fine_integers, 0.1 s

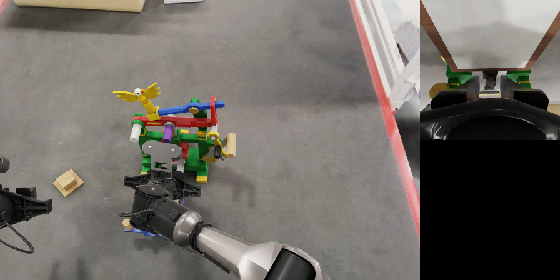R 401 75 78, 62 -2 -79, 7 100 3, 27. L 287 327 219, 66 9 -74, -6 100 7, 41. Camera 22 -23 795, 56 0 -83, 1 -100 0
40054,7539,7764,964,24748,117,2730,28702,32748,21936,-431,24090,1064,4090

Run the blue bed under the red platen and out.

39977,7562,8016,1015,24741,246,2995,30179,35743,20028,-271,23197,2678,4064
